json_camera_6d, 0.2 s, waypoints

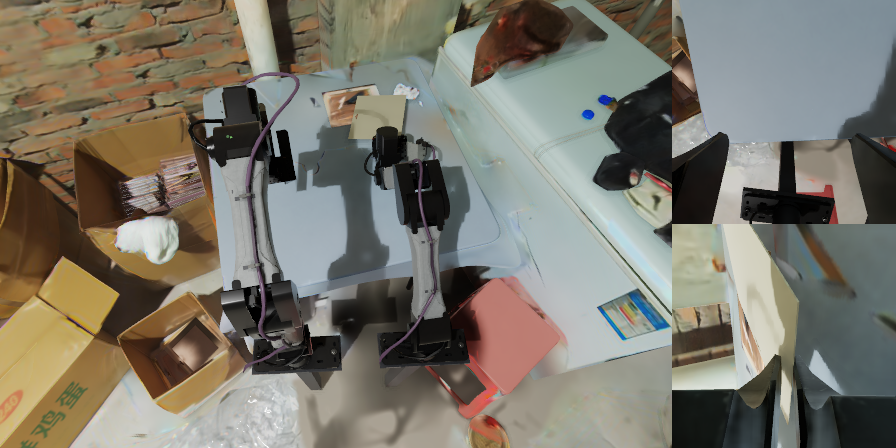R 140 -273 1184, 20 -62 76, 12 79 60, 8. L -154 -92 804, -8 -3 100, 98 -17 8, 85. Camera 1639, -2 -48 -88
{"right": {"position": [0.140, -0.273, 1.184], "rotation": [0.972, 0.026, -0.233, 0.123, 0.788, 0.603], "gripper": 0.008}, "left": {"position": [-0.154, -0.092, 0.804], "rotation": [-0.165, -0.985, -0.043, 0.983, -0.168, 0.075], "gripper": 0.085}}

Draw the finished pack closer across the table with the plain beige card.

{"right": {"position": [0.138, -0.266, 1.144], "rotation": [0.978, 0.047, -0.201, 0.101, 0.742, 0.663], "gripper": 0.000}, "left": {"position": [-0.174, -0.094, 0.807], "rotation": [-0.231, -0.972, -0.051, 0.971, -0.234, 0.043], "gripper": 0.085}}
